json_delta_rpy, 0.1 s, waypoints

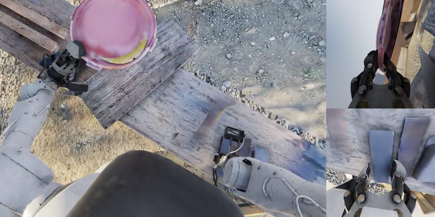R 320 -164 16, 19 12 -97, 31 -95 -6, 59. L 361 456 182, 87 -32 37, 35 -13 -93, 8. Camera 190 25 1026, 16 10 -98, 54 -84 0

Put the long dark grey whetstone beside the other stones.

{"right": {"position": {"x": 1.9, "y": -0.8, "z": 9.5}, "rotation": {"roll": 0.1, "pitch": -0.2, "yaw": -0.5}}, "left": {"position": {"x": -0.5, "y": -9.1, "z": 0.3}, "rotation": {"roll": -0.3, "pitch": -0.2, "yaw": 0.0}, "grip": 0.00}}
